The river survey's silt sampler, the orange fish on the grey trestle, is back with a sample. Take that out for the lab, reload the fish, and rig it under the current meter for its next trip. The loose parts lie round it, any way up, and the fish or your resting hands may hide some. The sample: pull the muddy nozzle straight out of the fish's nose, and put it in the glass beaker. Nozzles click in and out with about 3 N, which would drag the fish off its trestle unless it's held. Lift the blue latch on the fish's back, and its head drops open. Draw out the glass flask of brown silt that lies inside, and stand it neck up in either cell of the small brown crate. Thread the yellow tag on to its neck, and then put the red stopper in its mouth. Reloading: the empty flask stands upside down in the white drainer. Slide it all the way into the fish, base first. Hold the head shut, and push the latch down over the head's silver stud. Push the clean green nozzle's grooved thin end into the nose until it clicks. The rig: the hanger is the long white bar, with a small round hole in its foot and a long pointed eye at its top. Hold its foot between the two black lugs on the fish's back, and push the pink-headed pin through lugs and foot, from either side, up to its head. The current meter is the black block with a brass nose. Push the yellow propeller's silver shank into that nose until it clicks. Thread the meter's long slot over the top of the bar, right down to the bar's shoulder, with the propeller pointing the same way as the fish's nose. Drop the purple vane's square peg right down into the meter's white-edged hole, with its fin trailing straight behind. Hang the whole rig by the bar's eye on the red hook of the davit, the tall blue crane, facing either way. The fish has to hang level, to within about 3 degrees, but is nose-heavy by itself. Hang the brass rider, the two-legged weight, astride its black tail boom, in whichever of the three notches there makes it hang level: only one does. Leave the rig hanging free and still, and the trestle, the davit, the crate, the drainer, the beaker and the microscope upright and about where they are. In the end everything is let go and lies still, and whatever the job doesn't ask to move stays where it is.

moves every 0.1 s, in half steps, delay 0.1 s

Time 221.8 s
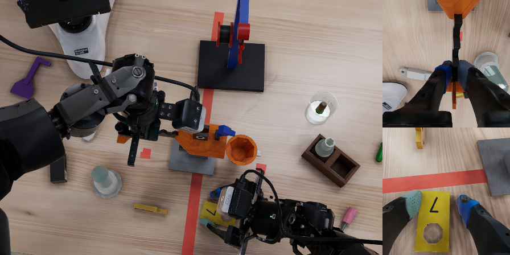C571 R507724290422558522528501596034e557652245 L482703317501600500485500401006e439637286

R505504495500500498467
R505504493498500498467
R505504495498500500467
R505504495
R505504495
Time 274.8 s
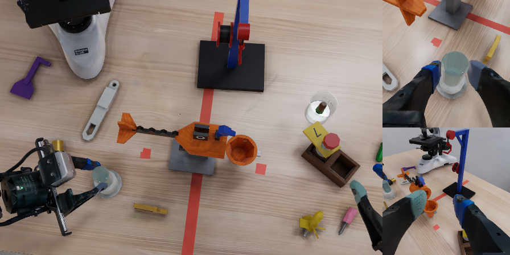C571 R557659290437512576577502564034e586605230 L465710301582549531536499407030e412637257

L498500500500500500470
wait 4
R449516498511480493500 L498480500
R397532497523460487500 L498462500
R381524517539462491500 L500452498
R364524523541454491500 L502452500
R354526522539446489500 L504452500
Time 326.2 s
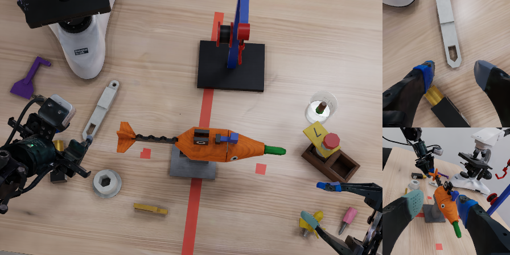C571 R541670283409499541539466585041e582628231 L451717323538575555583499444045e415640258

L510526519
L504520518
L502518516
L506516513
L501514510
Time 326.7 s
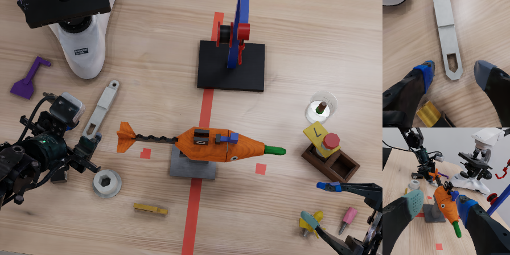C571 R541670283409499541539466585041e582628230 L454723326538574555583498445045e420645261

L499506508
L501504508
L503506510
L507510511
L503508512
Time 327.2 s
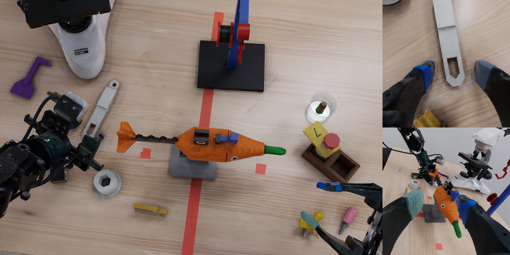C571 R541670283409499541539466585041e582628230 L455725328538574555583498445045e423646263

L501504508
L497500504
hold
hold
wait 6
L500500500500502500460
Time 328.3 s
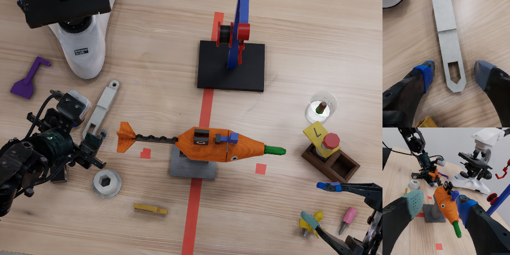C571 R541670283409499541539466585041e582628230 L455726329538574555583499444045e425647264

L500500500500502500460
L500500500500500500469
L500500500500500500477
L500500500500500500478
L500500500500500500478
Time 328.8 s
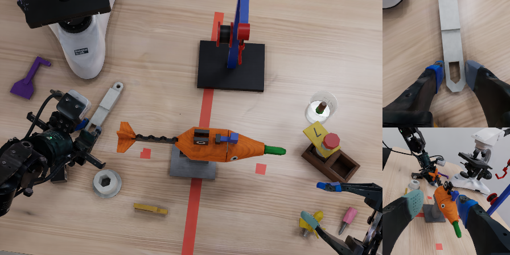C571 R541670283409499541539466585041e582628230 L455726329538574555583499444023e423646263

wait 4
L498486500
L496472500
L498446498
L500430496
L516404482513520494490
L526388465525538491490
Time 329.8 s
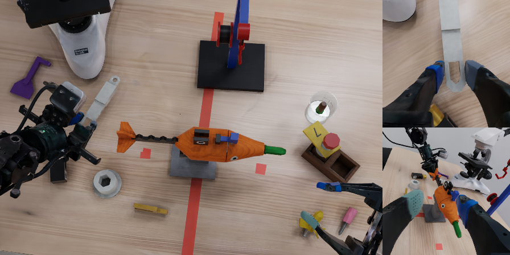C571 R541670283409499541539466585041e582628230 L456711328541572555580500440023e415639260

L532386450525548493490
L544386446526550495490
L574410444519552506490
L596436444512552519490
L622444444513556523490
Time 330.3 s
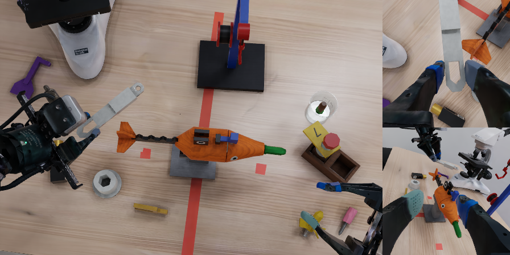C571 R541670283409499541539466585041e582628230 L469688315561566545546517413023e407627257

L626448446513556525490
L632450443511556525490e543560541
L626448446511556527490e564568557
L625446450513554525490
L623446452515554524490
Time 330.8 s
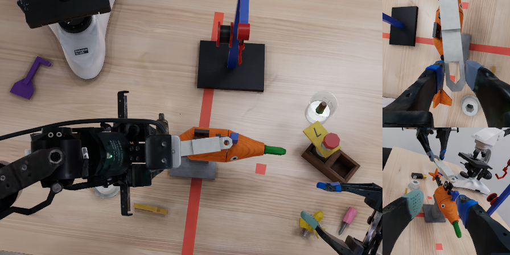C571 R541670283409499541539466585041e582628230 L499677301557579523495531405023e420636268

L615454449511552525490
L605458457511548525490
L577472472511536521490
L556480479508526515490e571456556
L523492493503512510490e531462534
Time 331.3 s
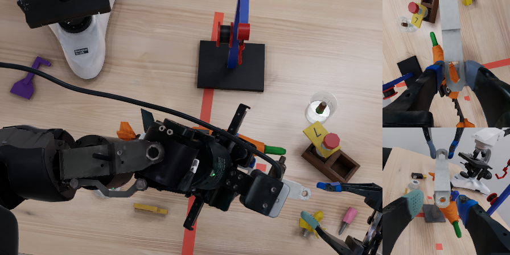C571 R541670283409499541539466585041e582628230 L522669290547588508454532417023e443639286

L507496505
hold
hold
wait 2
R483498508
R471496514500498502500
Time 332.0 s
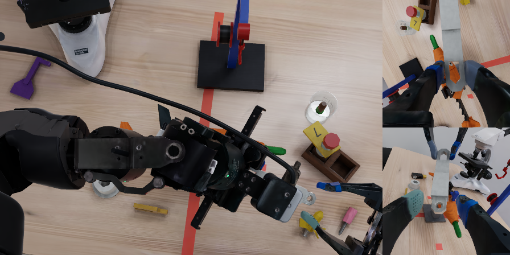C571 R541670284409500542539466585041e582628231 L523668290545589509452533418023e446635289

R468492514
R471492514
R481492510
R485494508
R485496510
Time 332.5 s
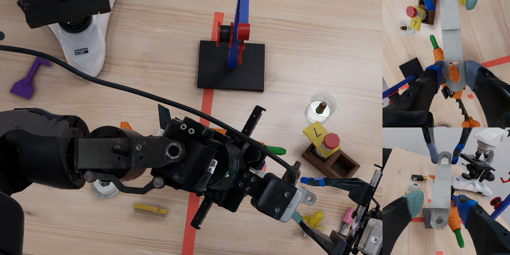C571 R535670285409499541538466586041e581629231 L523668290545589509453533418022e446635289

R481494510
R483494510
R483494508
R487494508
R491494507502500502460
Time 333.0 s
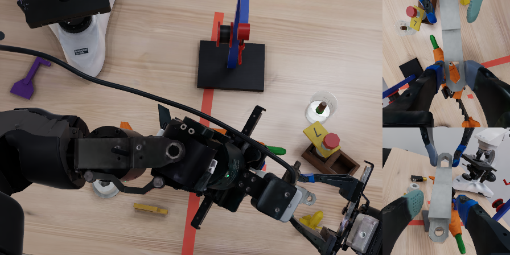C571 R532670287409499540538467586041e581630231 L523668290545589509453533418022e446635289

R497494506502500502460
R497494504502500502474
R496496502502500502478
R496496502500500502479
R496496502500500502479
R498496502
R498496500
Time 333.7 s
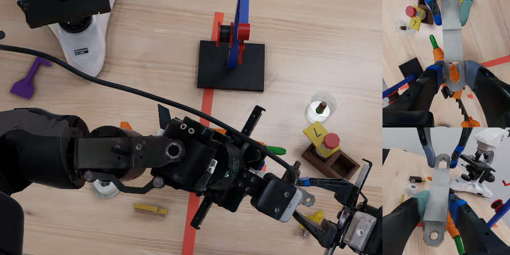C571 R532670287409499541539466586022e581630231 L522668290545589509452532418022e446635289

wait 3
L500500498500500500518
L500500498500500500518
L500500500500500500514
R504504501
R504504501
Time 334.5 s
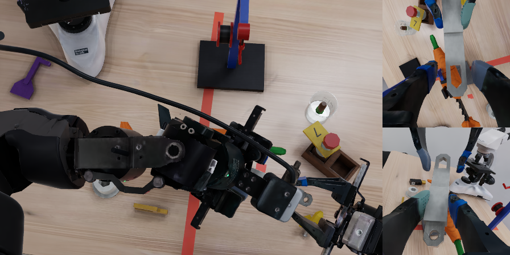C571 R531669287409497541539467586022e580630231 L523668290545589509453533418039e446635289

R504504501
R504504500
L494494501500500500510
L492486501500498500510
L488480500493492493518
L484480500484486488513e464482500
L480488502463472478507e444494485
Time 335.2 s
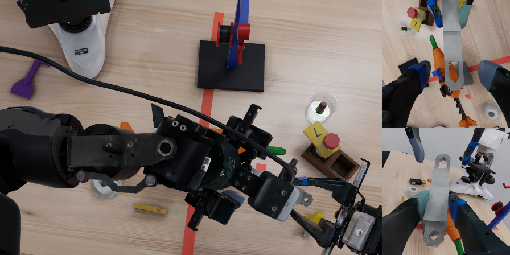C571 R531669287409497541539467586022e580630231 L521665289548587506456530415058e444635289

L479494509448460470500
L475502511439452467500
L475502507439454467500
L479504507439454467500
L483506506439454467500
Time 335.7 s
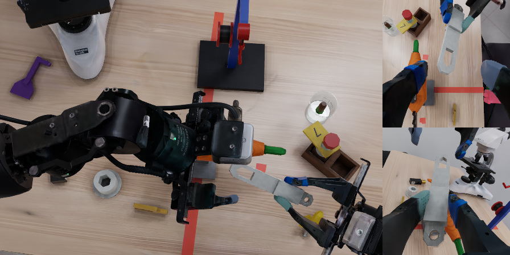C571 R531669287409497541539467586022e580630231 L517663289575565487495486401061e428638278

L494510501439454467492
L504514498440456469492
L513516492439458467488e498544436
L515518494439456467492e507548429
L519516492441458467490
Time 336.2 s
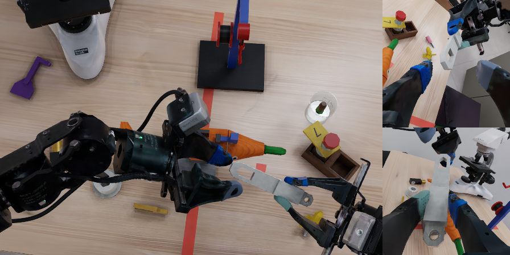C571 R531669287409497541539467586022e580630231 L519665289594532494518435426047e423645264

L515516492446462470494
L509514495459472479494
L507512495470480486500e523530443
L504506500485488494500e521522457
L500504498494496499500
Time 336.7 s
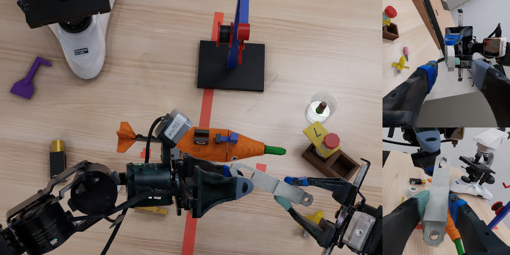C571 R531669287409497541539467586022e580630231 L522666288599514508516412456038e426652252

L498504500
hold
hold
L508504503
L519506504502504502500
L523506505502504502500
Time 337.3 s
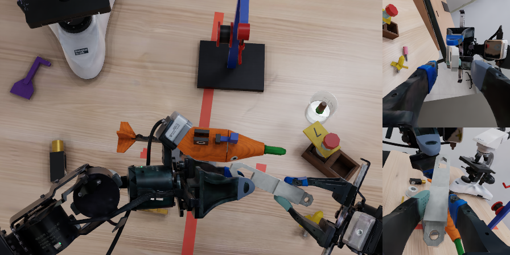C571 R531669287409497541539467586022e580630231 L523667288598515508517412456038e429654250

L519504504502504502500e535520488
L516504502e537522477
L515500506
L512504502
L514504500
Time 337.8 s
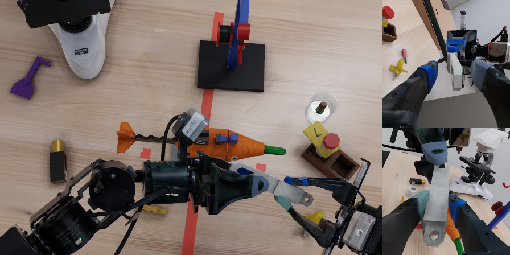C571 R531669287409497541539467586022e580630231 L527668289599516506517413454038e435657249

L510504501e526512483
L504500501500500500461e522510483
L500498502500498500461
L500500500500500500477
L500500498500500500495
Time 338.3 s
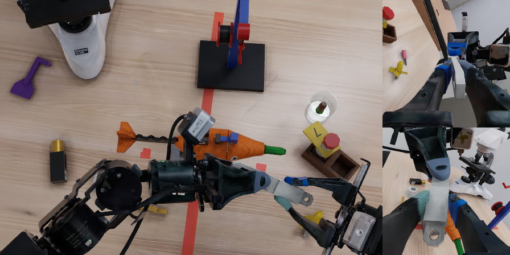C571 R531669287409497541539467586022e580630231 L529668289598516507517413455006e439659247

L500502498500500500495
L500502498500500500495
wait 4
R500500502500500500514
R500500502500500500514
R500500500500500500512
hold
hold
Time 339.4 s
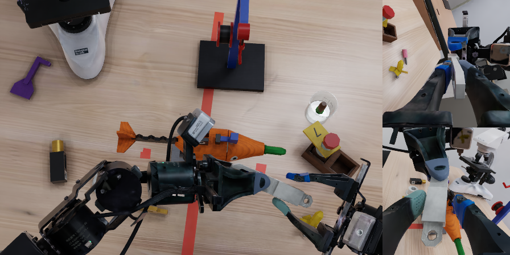C571 R531669287409497541539467586035e581630231 L529669289598517507518413455006e438659247

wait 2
R521502491
R542504481500500498500
R548508478
R545508476 Le516506486
R534508482 Le522508481
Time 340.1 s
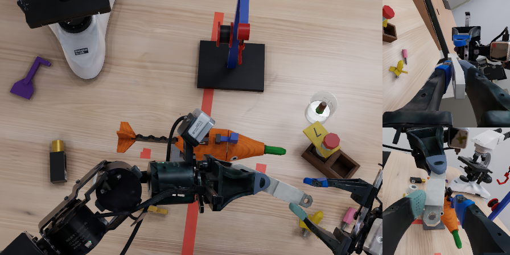C571 R539669284409496541540466585035e581629231 L529669289598517506518413454006e439659247

R525506487
R517512490500490486500 L489492511509510509495
R515522492503480473500 L480484521519522520495
R528532499509470459500 L469468540534536530494
R536540500513460446500 L462462549543548539494e515478603
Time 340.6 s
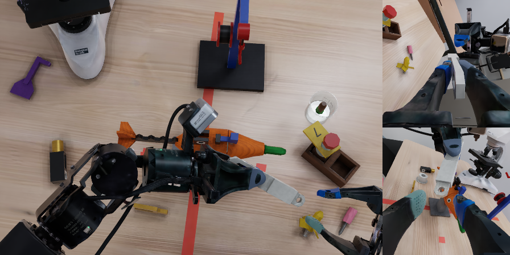C571 R543675280405513527520459589035e582628233 L526666291595529493519421442006e440657255

R546548510517458439500 L457470558552550546494e520464610
R551552518519458439500 L457478560554548546494
R560562527521460439500 L457500556557548549494
R562570531522460437500 L454518554559546553494
R564572532522460435500 L456524550557540551494e498438563
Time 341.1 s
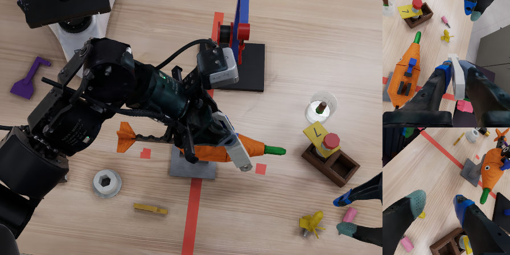C571 R558692281423563498460454580035e581627242 L514665304566573481509467406006e441646279

R562572531520458435500 L458522548552536546494e492440549
R556568527519460441500 L464516537541528537494
R550564526517462445500 L479510525530522527494
R538548517513472458500 L492504513516512514494
R524534511508478471500 L500500504505504505494e494476513
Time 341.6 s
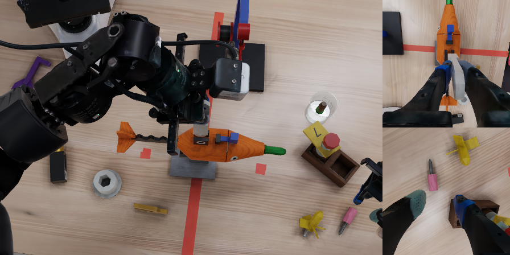C571 R572708285464593491421475557035e579628249 L506669312541591494493497400006e440636287

R509518505504488487500 L502498502e493478511
R498506502 L497498506
L499498506
L502498504
hold
